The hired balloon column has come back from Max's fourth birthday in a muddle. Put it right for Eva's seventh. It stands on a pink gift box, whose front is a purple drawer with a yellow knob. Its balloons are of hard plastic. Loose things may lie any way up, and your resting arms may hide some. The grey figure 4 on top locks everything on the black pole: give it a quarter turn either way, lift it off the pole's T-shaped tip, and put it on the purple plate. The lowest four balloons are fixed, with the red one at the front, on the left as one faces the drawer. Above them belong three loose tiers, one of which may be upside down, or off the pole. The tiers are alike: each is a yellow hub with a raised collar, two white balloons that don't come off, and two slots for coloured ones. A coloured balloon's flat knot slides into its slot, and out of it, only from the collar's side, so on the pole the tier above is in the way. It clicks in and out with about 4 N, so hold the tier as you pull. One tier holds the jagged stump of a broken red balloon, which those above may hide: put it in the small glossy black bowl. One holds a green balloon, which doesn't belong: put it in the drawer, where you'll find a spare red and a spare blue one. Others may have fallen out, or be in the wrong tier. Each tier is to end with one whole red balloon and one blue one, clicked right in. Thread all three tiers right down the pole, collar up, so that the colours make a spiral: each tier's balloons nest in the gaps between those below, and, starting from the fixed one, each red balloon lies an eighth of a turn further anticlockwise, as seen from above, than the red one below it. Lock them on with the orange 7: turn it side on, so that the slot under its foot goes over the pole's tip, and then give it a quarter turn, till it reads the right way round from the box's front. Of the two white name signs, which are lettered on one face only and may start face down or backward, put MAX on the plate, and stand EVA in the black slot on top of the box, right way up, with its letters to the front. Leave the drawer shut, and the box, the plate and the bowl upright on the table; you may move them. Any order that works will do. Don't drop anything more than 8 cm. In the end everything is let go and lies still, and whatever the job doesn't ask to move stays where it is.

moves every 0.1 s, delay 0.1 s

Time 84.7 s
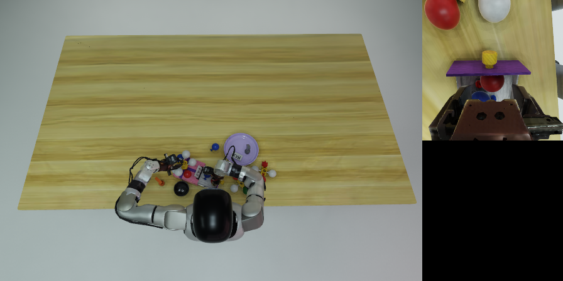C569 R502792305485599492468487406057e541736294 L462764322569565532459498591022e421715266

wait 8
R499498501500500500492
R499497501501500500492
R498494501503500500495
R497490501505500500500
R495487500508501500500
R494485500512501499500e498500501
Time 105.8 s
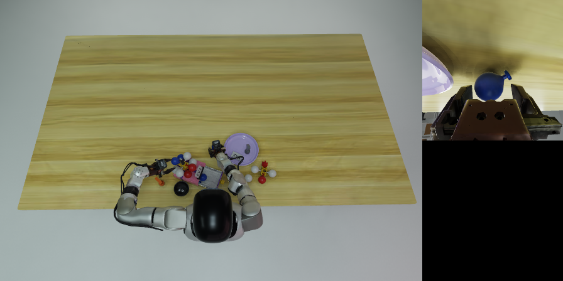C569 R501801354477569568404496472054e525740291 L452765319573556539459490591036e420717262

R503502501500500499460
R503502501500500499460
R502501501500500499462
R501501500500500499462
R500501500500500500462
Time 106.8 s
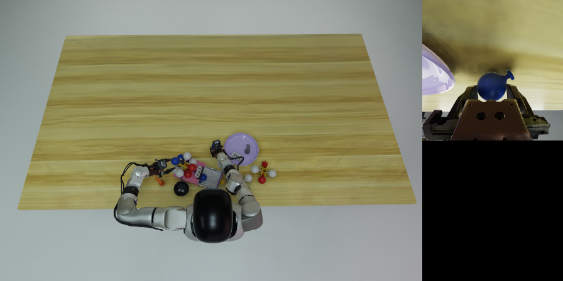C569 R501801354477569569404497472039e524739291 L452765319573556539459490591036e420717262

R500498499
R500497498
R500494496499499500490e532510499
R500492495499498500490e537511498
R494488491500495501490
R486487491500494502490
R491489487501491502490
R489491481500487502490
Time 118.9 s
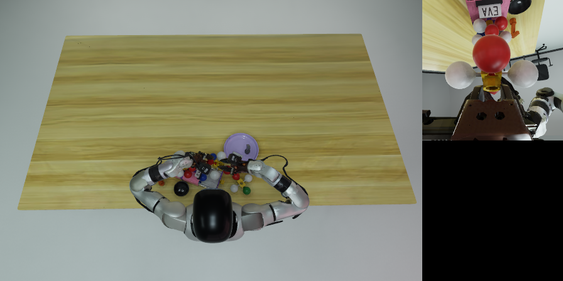C569 R506737311413544524467485407022e578714270 L498740316563576516549444567030e430715286

L501497500
L502493501
L504489500
L506487500
R501503499 L506484500
R501503499 L505483501
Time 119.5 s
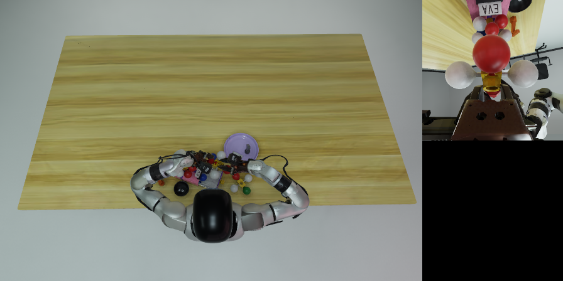C569 R506736311413543524467486407022e578714270 L499737316562577517550445567030e431712287

L496482503499499499490
L488480505
L483482499498495501490
L485484492497492503490
L487493481495487506490
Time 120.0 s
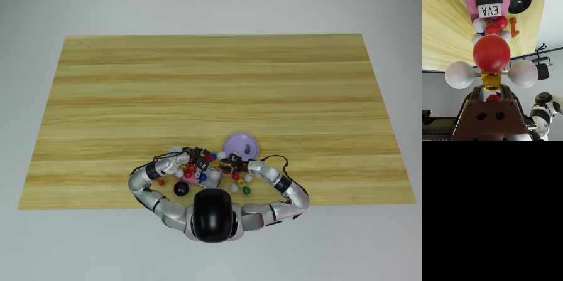C569 R506737311413543524467485407022e578714270 L494730317559579519547447571030e430708287

L487501474493483508490
L487510472492481508490
L487515475492481508490
L487520477492481508490
L486521479493482508490
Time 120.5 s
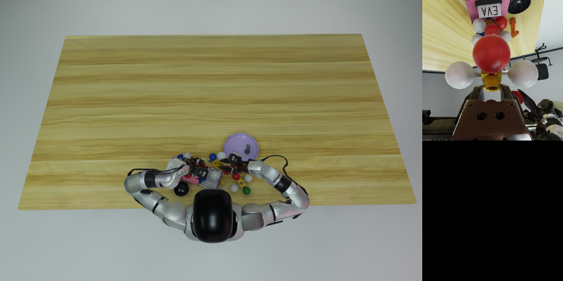C569 R506737311413543524467485407022e578714270 L488733306542587525533459585030e430701285

L482529478492481508490
L477538474488479509490
L481539474486483507490
L484531479488487506490
L486523488493489504490
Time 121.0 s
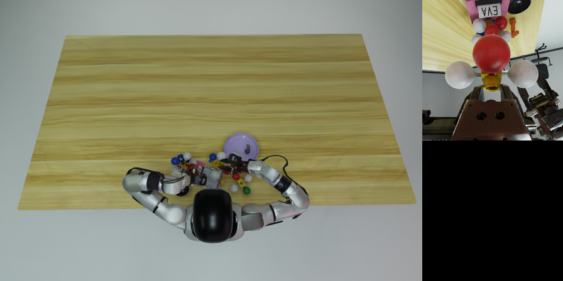C569 R506737311413543524467485407022e578714270 L481743300526593527515468593030e431694285

L487523489494490503490
L480536488492487504490e495517500
L474548487491484505490e492528499
L473549490492485505490
L476542496496488504490
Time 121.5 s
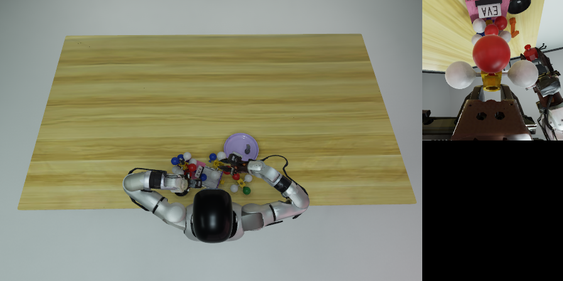C569 R506737311413543524467485407022e578714270 L471760294513597520496481598030e429701284

L480537501498492503490
L483534503499494503490
L484535504500495502490
L484538503499495502490
L484547503499495501490
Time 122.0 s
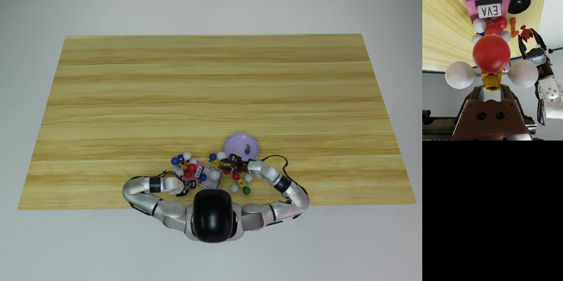C569 R506737311413543524467485407022e578714270 L462777294507598518485484597030e426712280

L485555504498496501490
L490551503
L495543502
L498530499
L499522497
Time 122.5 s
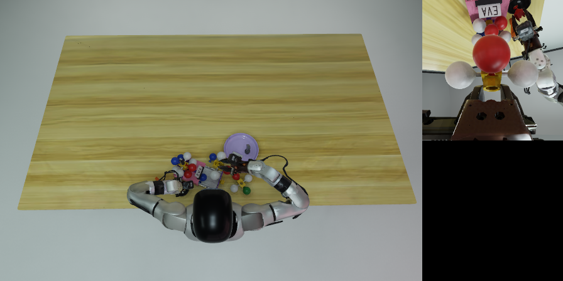C569 R506737311413543524467485407022e578714270 L458796296505598517481484597030e427721279

L500512497500500500514
L501506497500500499512
L501502497499500499510
L501501496
L501502495
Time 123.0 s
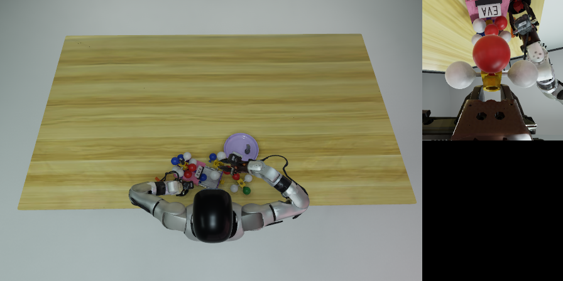C569 R506737311413543524467485407022e578714270 L458799297505598518481483597040e428723279

L502501495
L501501496
L501501497
L501501497
hold
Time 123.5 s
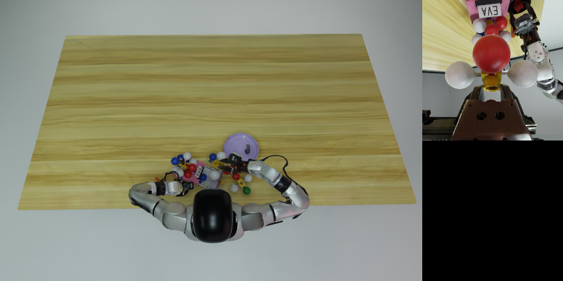C569 R506737311413543524467485407022e578714270 L458799296505598517481484597040e428723279

hold
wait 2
L500490498
L499480497
L500474497
L501473498
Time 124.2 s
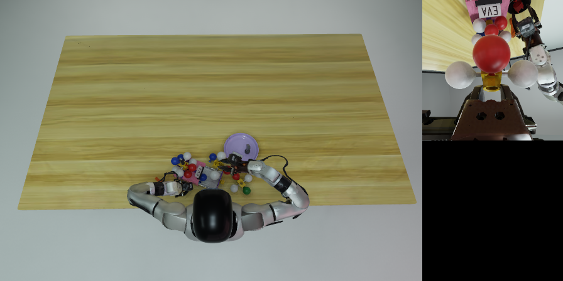C569 R506737311413543524467485407022e578714270 L457796294505599516481485597040e427721279

L502483498
L502492500
L502498501
L501499503
L501499503
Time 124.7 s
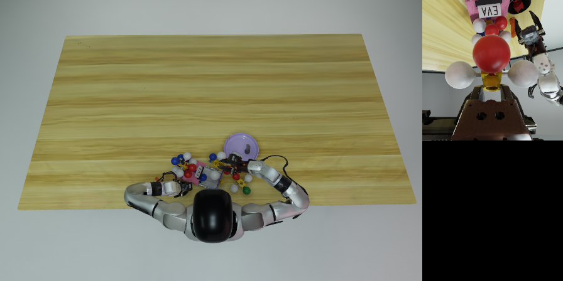C569 R506737311413543524467485407022e578714270 L457790293505599516481486597040e425717278

L501499503
L500499503
L500499502
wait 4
R504501503502501497490 L497493494
R508503507505503494490 L495486489
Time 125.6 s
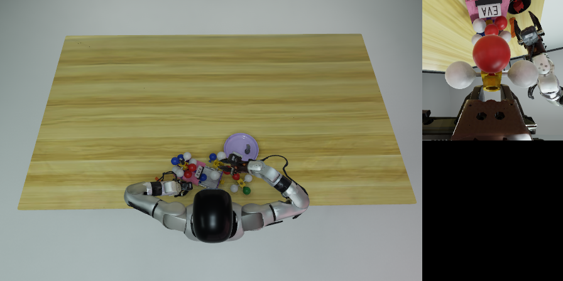C569 R506737311413544524467485407022e578714270 L457790294505599516481485597040e425716277

R519509516513508486490 L498480488500501500517
R528513524519512479490 L502479491500501499517
R535516530524514473490 L505475497500500498509
R537516532526515471490 L506472501499499497500
R531514526521512476490 L510467505498499496500
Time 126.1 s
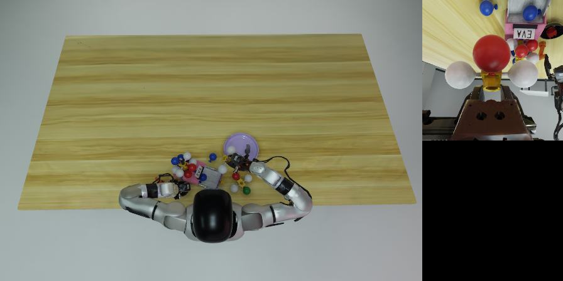C569 R516742319433557546454517413022e579710267 L456780292505598518480483597057e423710274

R524510519516509482490 L512463507498498496500
R514505511509505490490 L518457513498496495500
R507502506504503495490 L521453518497495493500
R503501503 L526458525496493492500
R502501502 L528464531497491491500
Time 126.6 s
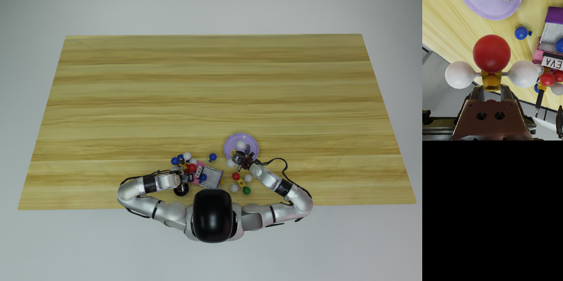C569 R524745325450561562452540422022e579710267 L465759301513597519475485596057e426701279

L531480535497491490500
L529490539498490490500
L531509544499490490500
L532520548501489490500e523516529
L530538549502489491500e525526526
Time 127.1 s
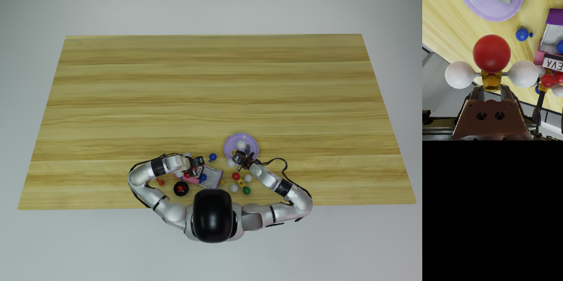C569 R524745325451561562451540422022e579710267 L481759316526595515463495593057e436705291

L528549549502489491500
L525559545502491492500
L521561544504492494500
L515557539504494496500
L511552534504495497500
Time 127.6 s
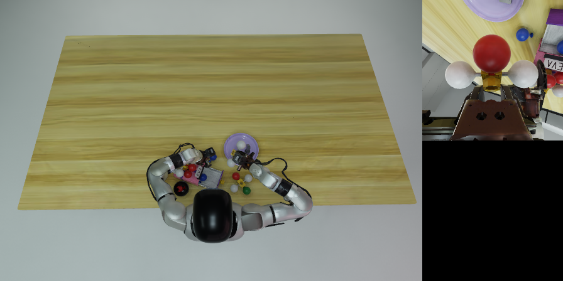C569 R524745325451561562451540422022e579710267 L495785330535592517452502588057e449720299

L504537526504496499500
L500526519503497500500
L497511513503498501500
L498504508
L498499504
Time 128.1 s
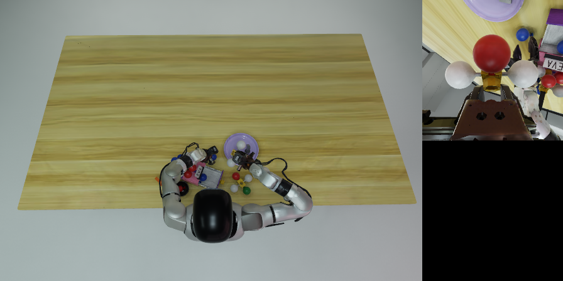C569 R524745325451561562451540422022e579710267 L497796337536591521448500586057e458728299

L500499502
L500499502
L500499502
L500499502
L501498502
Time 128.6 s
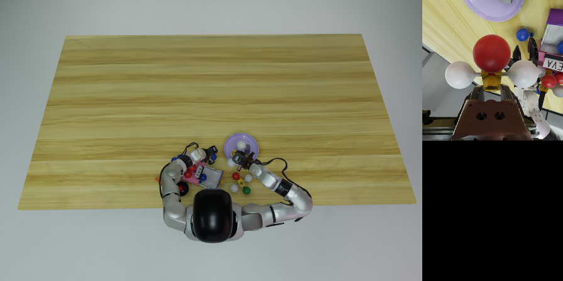C569 R524745325451561562451540422022e579710267 L497797337535591522448500586057e458728299

L501498501
hold
hold
hold
hold
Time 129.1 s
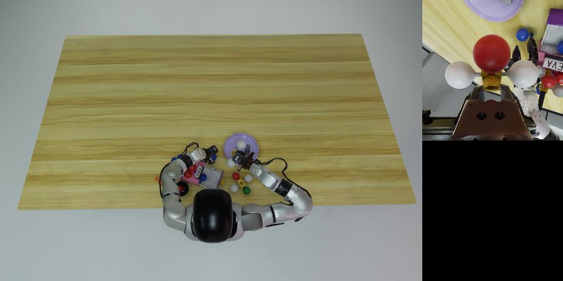C569 R524745325451561562451540422022e579710267 L497796337535591522449499586057e459729299

L501505502
L503510503
L503514504
L501515504
L500514504
L499513503
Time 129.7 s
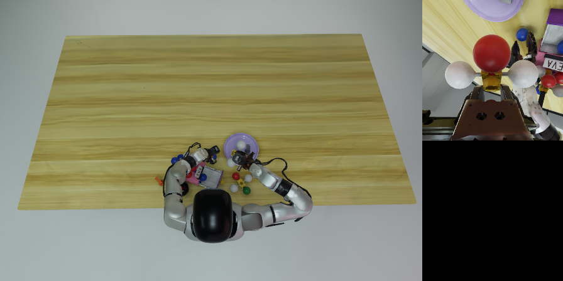C569 R524745325451561562451540422022e579710267 L500800339536591522449500586057e464731298

L498511502
L498509501
L497506500499500501460
L497505499499500501460
L497504498499501501460
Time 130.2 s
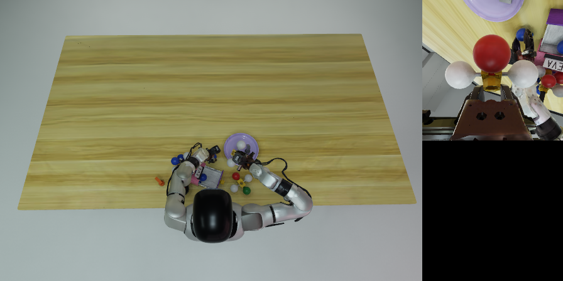C569 R524745325451561562451540422022e579710267 L501803340536590522449500586041e469733297

L498504498500501501462
L498503498500501501462
L498503498500500501462
L498504497
L497503498
